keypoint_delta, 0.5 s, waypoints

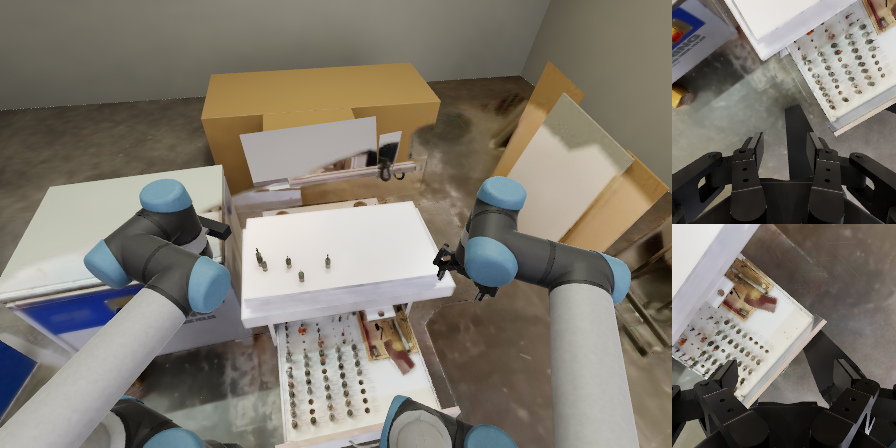R 295 674 432, 0 100 -3, 77 -2 -63, 85. L -297 678 431, 1 100 -2, 93 -1 -37, 40. Camera 987, 0 73 69, 100 0 0

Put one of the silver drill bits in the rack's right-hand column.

R500500500 L602580626503500508503501472
